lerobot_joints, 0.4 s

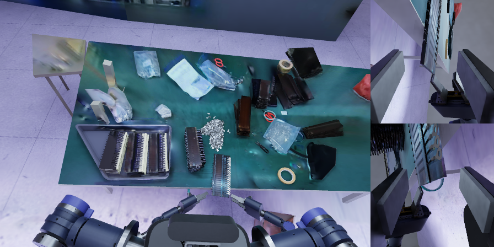R joints 63 -100 -59 -97 82 70 -17, 286 -246 23, 52 77 -36, -16 -32 -93, 42. L joints 100 101 -49 -78 -2 -4 -74, 296 -80 20, 53 -83 -17, 8 -16 98, 42. Camera -99 46 1339, 56 1 -83, 4 -100 2
{"right_j1.pos": 63.4, "right_j2.pos": -100.1, "right_j3.pos": -59.0, "right_j4.pos": -96.6, "right_j5.pos": 82.5, "right_j6.pos": 69.6, "right_j7.pos": -17.3, "right_grip.pos": 47, "left_j1.pos": 99.9, "left_j2.pos": 100.8, "left_j3.pos": -48.9, "left_j4.pos": -78.2, "left_j5.pos": -1.7, "left_j6.pos": -3.9, "left_j7.pos": -73.7, "left_grip.pos": 46}

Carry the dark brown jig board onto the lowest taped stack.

{"right_j1.pos": 62.5, "right_j2.pos": -101.2, "right_j3.pos": -59.9, "right_j4.pos": -88.9, "right_j5.pos": 94.5, "right_j6.pos": 67.6, "right_j7.pos": -28.8, "right_grip.pos": 45, "left_j1.pos": 99.1, "left_j2.pos": 102.3, "left_j3.pos": -49.6, "left_j4.pos": -72.4, "left_j5.pos": -2.4, "left_j6.pos": -12.1, "left_j7.pos": -72.8, "left_grip.pos": 44}
